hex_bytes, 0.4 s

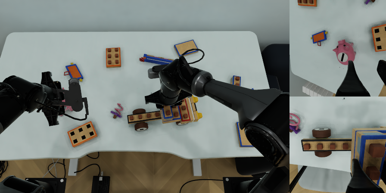R 78 703 279, 0 100 1, 99 0 16, 31. L -246 622 262, 2 94 35, 17 34 -92, 42. Camera 854, 1 92 40, 100 -1 0

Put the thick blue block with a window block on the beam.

7FA80487C800800800FFF800800800800800800950
